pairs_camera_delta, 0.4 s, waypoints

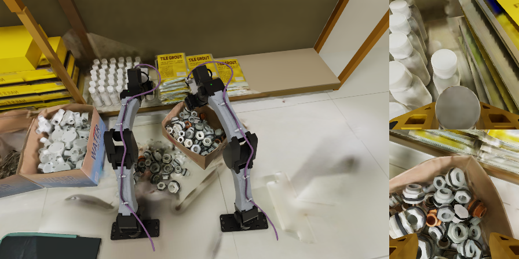R 5 -127 963, -25 8 96, 87 -42 26, 57. L -246 -234 1069, 6 -41 91, 100 5 -4, 26. Camera 968, 0 -56 -83

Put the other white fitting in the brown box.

R: position x=+4 y=-1 z=-14 rotation rx=+0.0 ry=-0.8 rz=-0.5 grip=+1 | L: position x=+0 y=+11 z=+29 rotation rx=-1.9 ry=-0.2 rz=+0.2 grip=-26
